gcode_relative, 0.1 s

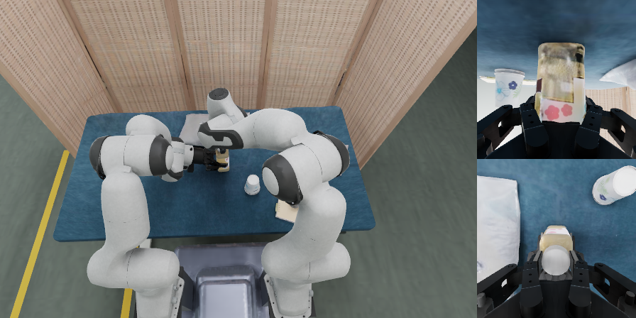R 525 -7 179, 1 0 -100, -100 -9 -1, 37. L 525 -11 71, 5 -93 -37, 100 6 0, 55. Camera -171 -34 1225, 51 -3 -86, -5 -100 1

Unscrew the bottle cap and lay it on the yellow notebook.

T1 G91 G1 X0.0 Y0.0 Z0.0 A-0.2 B0.0 C8.9 S19.9
T2 G91 G1 X0.0 Y0.0 Z0.0 A0.0 B0.0 C0.0 S39.9
